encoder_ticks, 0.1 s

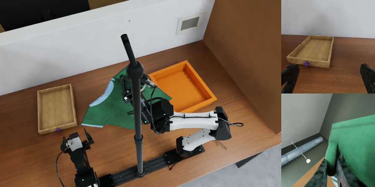R joints 68 63 57 48 41 28, 218 -14 545, 82 26 51, 57 -36 -73, 11. L joints 2 0 0 -5 0 -3, 242 257 165, 99 4 -11, 5 -100 4, 101. Camera -263 95 1187, 51 -19 -84, -35 -94 0
2816,2765,2701,2596,2512,2362,11,2069,2050,2043,1989,2048,2019,101

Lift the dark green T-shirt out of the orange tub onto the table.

2818,2764,2700,2597,2507,2360,0,2069,2050,2043,1989,2048,2019,101
